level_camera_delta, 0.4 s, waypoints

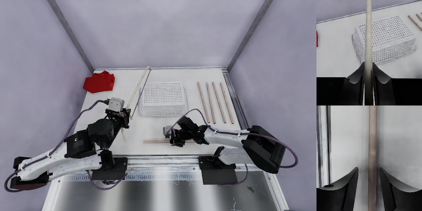R 71 832 237, -70 71 -2, -1 1 100, 35. L -148 544 301, 31 18 94, 95 0 -31, 10. Camera 860, -1 86 51, 100 2 0

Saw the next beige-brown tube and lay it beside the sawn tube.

R513421516500522499501 L500500500500500500490
